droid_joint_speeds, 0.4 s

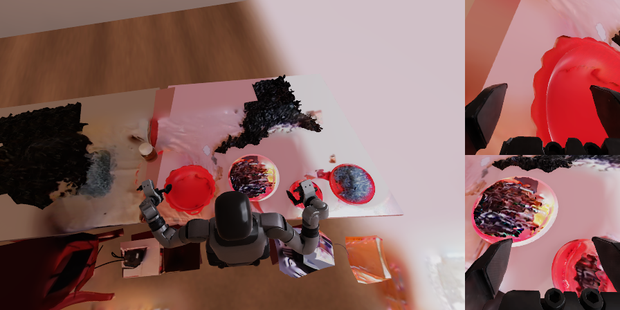R joints 14 -38 -66 -48 9 78 83, 172 -283 190, 75 28 -59, 34 -94 -2, 81. L joints -6 47 47 -6 -34 79 -37, 256 338 103, 75 -18 -63, 8 -93 36, 81. Camera -194 7 1223, 47 -2 -88, -7 -100 -2

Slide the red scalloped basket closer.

[0.00, 0.00, 0.00, 0.00, 0.00, 0.00, 0.00, 0.00, -0.05, 0.06, -0.09, 0.15, -0.19, 0.01, 0.23, 0.00]
